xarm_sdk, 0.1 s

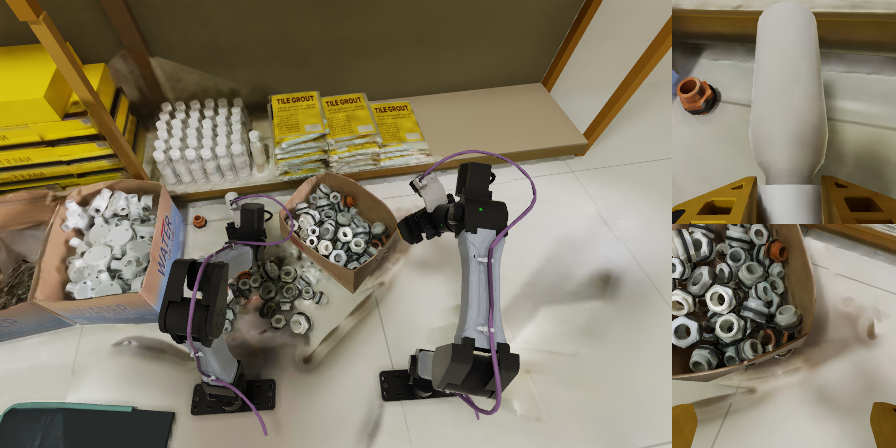R 307 -232 290, 57 30 -77, 47 -88 1, 83. L 454 232 91, 75 37 -55, 35 -93 -14, 27. Camera -152 -10 968, 56 -4 -83, -6 -100 0
right.set_servo_cartesian([306.8, -231.6, 289.8, 179.5, -39.7, 28.6])
right.set_gripper_position(759)
left.set_servo_cartesian([453.7, 232.4, 91.3, -166.0, -55.2, 9.2])
left.set_gripper_position(247)

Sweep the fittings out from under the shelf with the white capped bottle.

right.set_servo_cartesian([320.3, -205.0, 292.0, 174.7, -47.0, 46.5])
right.set_gripper_position(716)
left.set_servo_cartesian([444.1, 203.3, 142.9, -159.9, -60.4, -14.6])
left.set_gripper_position(149)
